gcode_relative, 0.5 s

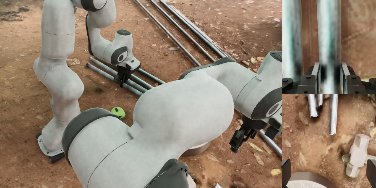R 325 -307 310, -2 2 -100, -100 1 2, 85. L 389 431 32, -1 5 -100, -98 -21 0, 21. Camera -254 -489 986, 47 56 -68, 77 -63 1

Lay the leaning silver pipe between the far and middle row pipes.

T2 G91 G1 X19.0 Y17.1 Z54.9 A0.0 B0.0 C-0.5 S0.0
